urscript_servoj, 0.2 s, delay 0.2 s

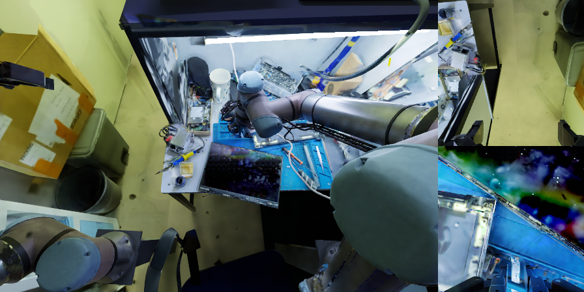R joints 111 -63 106 -133 -90 0, 490 -53 17, 0 0 -100, -38 93 0, 23. L joints 72 -127 111 -102 -82 -14, 366 448 433, 49 -2 -87, 2 100 -1, 88. Camera 81 14 748, 42 4 -90, 5 -100 -2
servoj([1.9454, -1.1028, 1.8518, -2.3128, -1.5659, 0.0008]) # right
rq_move(189) # right
servoj([1.2612, -2.2203, 1.9383, -1.7715, -1.4341, -0.2484]) # left
rq_move(0) # left

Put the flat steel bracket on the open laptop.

servoj([1.9455, -1.0929, 1.8551, -2.3252, -1.5660, -0.0007]) # right
rq_move(191) # right
